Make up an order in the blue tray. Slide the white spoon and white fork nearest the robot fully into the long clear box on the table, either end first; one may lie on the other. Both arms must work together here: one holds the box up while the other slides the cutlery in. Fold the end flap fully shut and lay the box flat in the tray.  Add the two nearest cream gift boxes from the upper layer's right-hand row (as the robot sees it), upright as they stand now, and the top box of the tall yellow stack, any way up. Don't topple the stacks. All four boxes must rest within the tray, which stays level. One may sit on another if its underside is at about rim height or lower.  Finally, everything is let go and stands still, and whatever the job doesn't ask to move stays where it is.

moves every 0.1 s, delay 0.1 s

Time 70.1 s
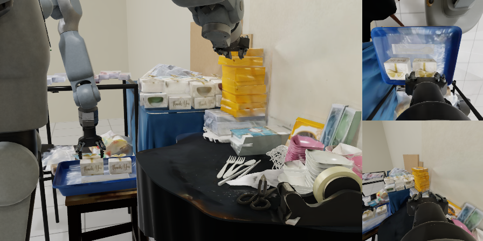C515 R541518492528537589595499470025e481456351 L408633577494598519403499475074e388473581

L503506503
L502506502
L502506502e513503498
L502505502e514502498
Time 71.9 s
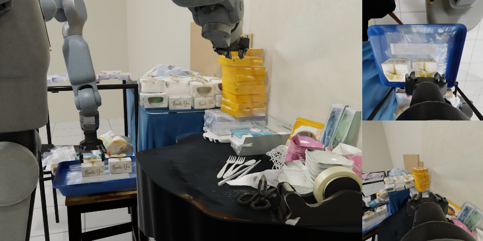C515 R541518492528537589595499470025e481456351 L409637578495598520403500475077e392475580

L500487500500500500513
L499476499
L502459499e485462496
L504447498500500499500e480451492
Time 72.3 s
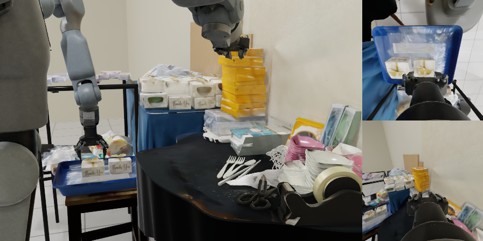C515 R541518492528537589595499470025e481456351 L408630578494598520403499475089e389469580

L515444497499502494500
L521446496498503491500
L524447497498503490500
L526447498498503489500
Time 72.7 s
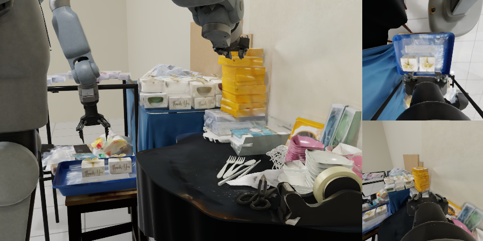C515 R541518492528537589595499470025e481456351 L414608578503598518403507477089e380449575

L526447499498503489500
L525447499498503489500
L526447500499503489500e468465473
L525448500499503489500e466471473
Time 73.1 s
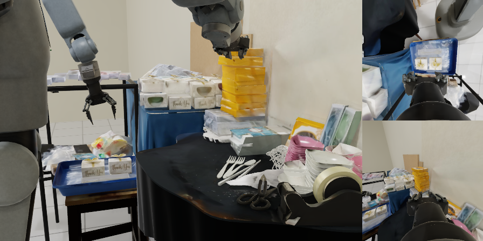C515 R541518492528537589595499470025e481456351 L425586578519597515404521481089e370432565

L526448499498503488500
L526448500498502488500
L529450500499502488500
L532452500500502487500
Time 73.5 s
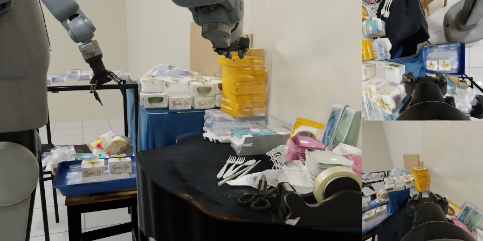C515 R541518492528537589595499470025e481456351 L436565578535593511408536484089e359422554

L531459500501501487500
L530465500502500488500
L528471498501500489500e481505498
L528474499501500489500e482508501
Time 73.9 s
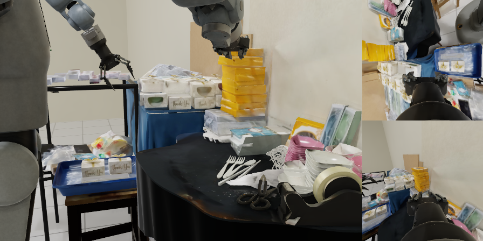C515 R541518492528537589595499470025e481456351 L450547578552584512417553486089e350420549

L528476499502500489500
L529477499502500489500
L530479497502499488500
L531481498502499488500
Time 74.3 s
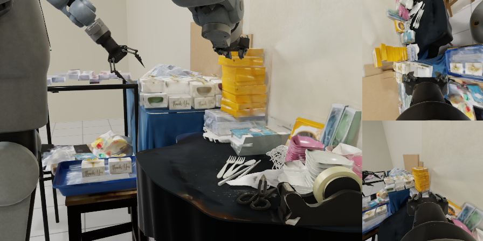C515 R541518492528537589595499470025e481456351 L460539578563576514425565487089e346422550

L531483496502499488500
L531483498503499488500
L530485496502499489500
L531485497502499489500e500523520
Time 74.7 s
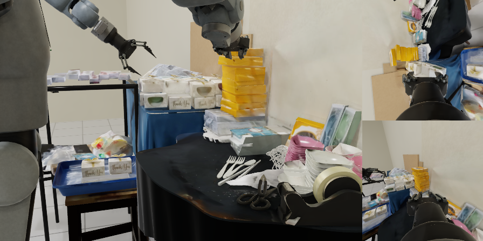C515 R541518492528537589595499470025e481456351 L473531578575563519438578488089e345428555

L532485497502499488500e501526522
L532484498503499488500
L531484500503498489500
L531485500502498489500
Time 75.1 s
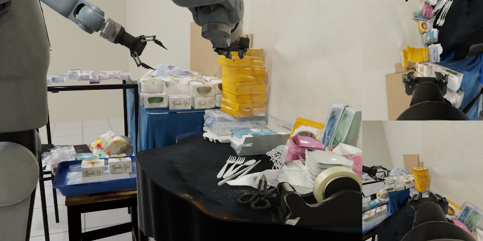C515 R541518492528537589595499470025e481456351 L488523578585547523454588491089e348439565

L532487501503499488500
L533489503503499489500e514537524
L533492505502498490500e518536522
L533491507502498489500
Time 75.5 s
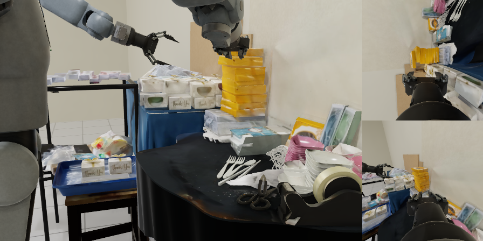C515 R541518492528537589595499470025e481456351 L500518578591533526467594494089e353449572

L533496508502498490500
L533499510502498491500
L533501511503499492500
L532502512503499492500
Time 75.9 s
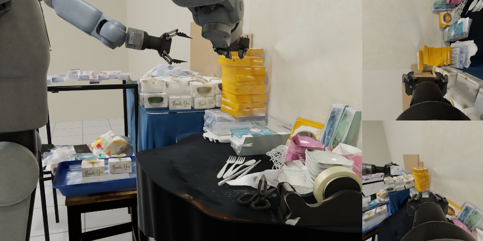C515 R541518492528537589595499470025e481456351 L514515581594518528482598496089e366456578

L518503509501499495500
L516503508501499496500
L520501508501499495500
L520502508501499496500
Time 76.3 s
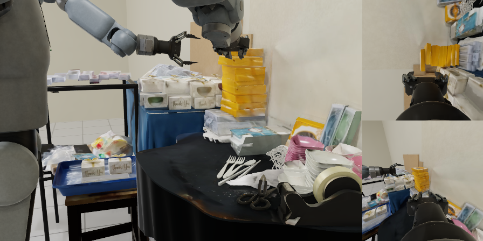C515 R541518492528537589595499470025e481456351 L523515584595510530491600498089e378457578

L511502507
L509500505501499498500
L510500504501499497500
L510501504501500497500
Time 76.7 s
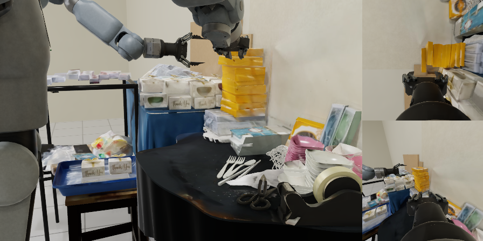C515 R541518492528537589595499470025e481456351 L529516586595505531495600499089e385458578

L508501504
L506500504501499498500e512497497
L506499502e512497497
L505502502
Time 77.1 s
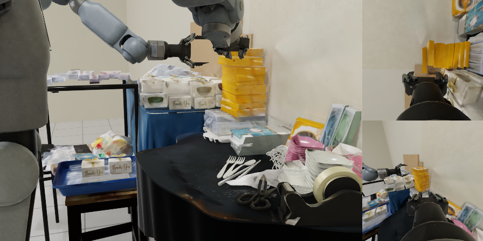C515 R541518492528537589595499470025e481456351 L532516587595502531498600500089e391459578

L505501504500500499500
L505500503501500498500
L503500502
hold
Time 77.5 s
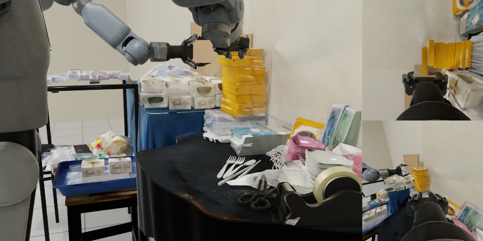C515 R541518492528537589595499470025e481456351 L534516588595501531499600500089e393459577

hold
hold
hold
L509500503500497500460
L518501506500494500460
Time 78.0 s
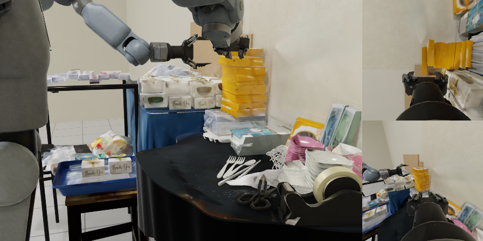C515 R541518492528537589595499470025e481456351 L535516588595501533499600500084e394460577

L523499505500495500466
L522500507500496500485
L513500506500498500495
L510501506
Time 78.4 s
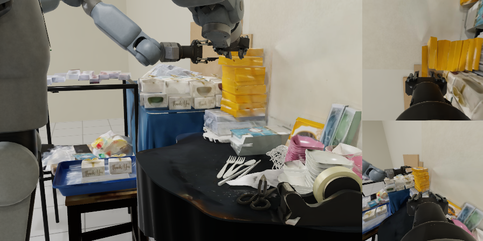C515 R541518492528537589595499470025e481456351 L543516590592500538500600500046e403461575

L511502507
L513500506e514497494
L507500504e510496495
L505498504
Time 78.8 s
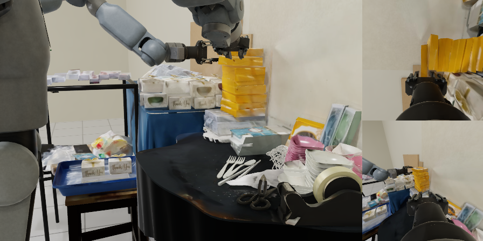C515 R541518492528537589595499470025e481456351 L547517592592501539499600500046e407461573

L506498504
L507499503
L506501502
L505501502
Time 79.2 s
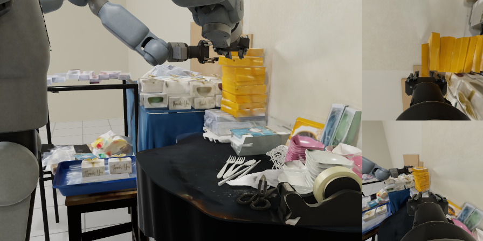C515 R541518492528537589595499470025e481456351 L550516594592500539500600500046e409460572

L505501502
L505501503
L503500501
hold
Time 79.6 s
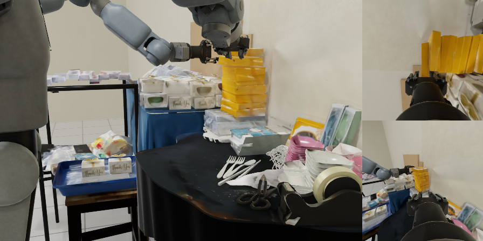C515 R541518492528537589595499470025e481456351 L551516594592500539500600500046e410461572

hold
hold
hold
L500501500500500500463
L500501500500500500463
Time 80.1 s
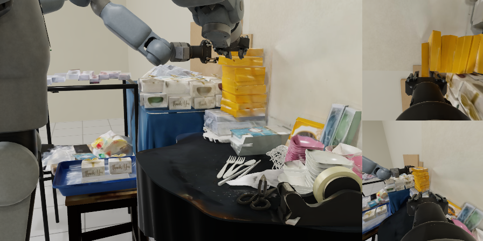C515 R541518492528537589595499470025e481456351 L551516595592500539499600500040e411461572

L500501500500500500474
L500499500500500500486
L500499500500500500486
L500499500500500500486
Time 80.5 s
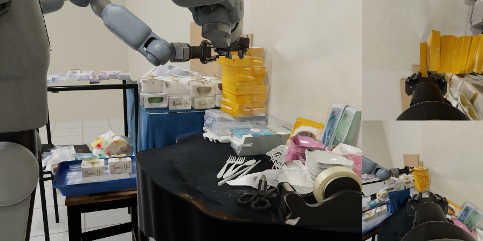C515 R541518492528537589595499470025e481456351 L551517595592501539499600500024e410461572

L496487498
L492476496
L481478492
L471490488
